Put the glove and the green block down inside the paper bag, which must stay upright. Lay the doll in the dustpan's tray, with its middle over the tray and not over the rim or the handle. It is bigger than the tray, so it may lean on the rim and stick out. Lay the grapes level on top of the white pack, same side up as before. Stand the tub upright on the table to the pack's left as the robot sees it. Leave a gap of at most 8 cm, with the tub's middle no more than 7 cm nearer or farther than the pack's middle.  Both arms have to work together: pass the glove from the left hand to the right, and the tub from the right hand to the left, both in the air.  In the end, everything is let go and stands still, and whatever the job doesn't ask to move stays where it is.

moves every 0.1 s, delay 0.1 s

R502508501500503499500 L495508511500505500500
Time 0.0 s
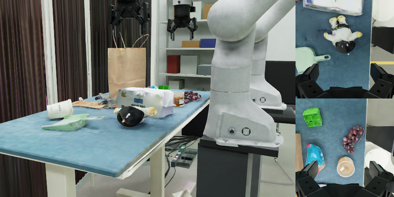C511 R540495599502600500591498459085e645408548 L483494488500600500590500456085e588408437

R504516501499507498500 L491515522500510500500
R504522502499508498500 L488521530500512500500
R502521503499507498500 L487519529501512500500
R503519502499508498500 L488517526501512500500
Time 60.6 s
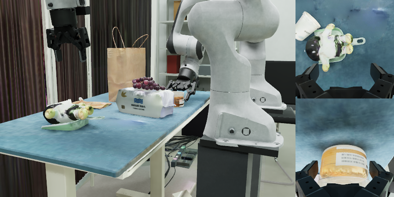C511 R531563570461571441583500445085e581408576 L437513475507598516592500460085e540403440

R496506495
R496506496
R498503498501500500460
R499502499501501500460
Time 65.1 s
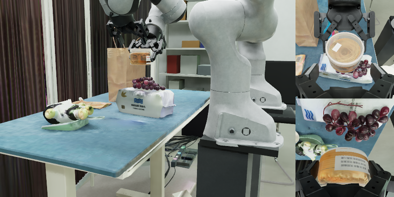C511 R491514527471571436591500460080e604401562 L486499515528571565592501460085e554420399

R499498502
R499498502
R499498502
R499498502
R500498501
R500498501
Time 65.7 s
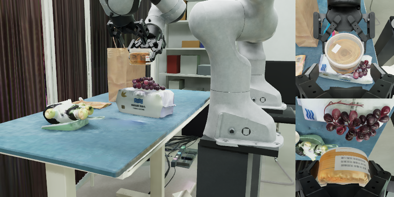C511 R491514527471571436591500459080e603401562 L486499515528571565592501460085e554420399

hold
hold
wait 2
L503507506501500499500
L505513511
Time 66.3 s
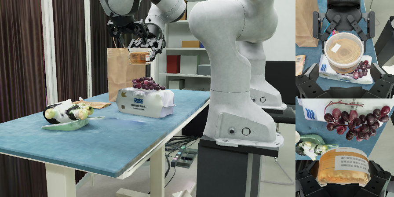C511 R491514527471571436591500459080e604401562 L486499516528571565592501460085e553420399

L506517515
L504515514
L502509508
L502508506
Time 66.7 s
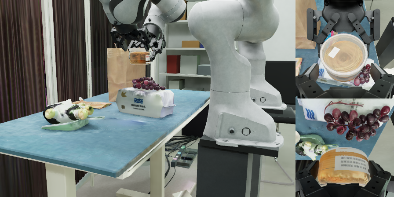C511 R491514527471571436591500459080e604401562 L489505521529570566592500460085e549420400

L502507505
L503509507
L501507506
L500506505
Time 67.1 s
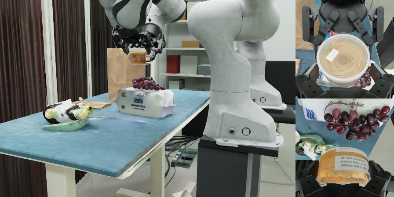C511 R491514527471571436591500459080e604401562 L490508524528570566592500460085e546419402

L501505504
L502506505
L501505504
L500504502500500500460
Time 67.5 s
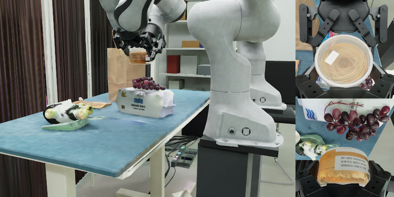C511 R491514527471571436591500459080e604401562 L491510526529570566592500460085e544418403

L499502500500500500460
L500501500500500500460
L500501500500500501460
L500501500500500501460
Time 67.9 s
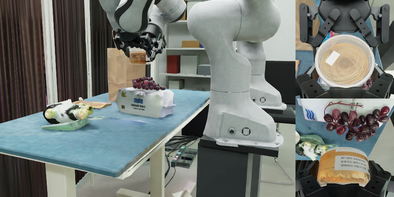C511 R491514527471571436591500459080e604401562 L491510526528570566592500460080e543418403

L500501499500500500460
hold
hold
R500499500499500500514
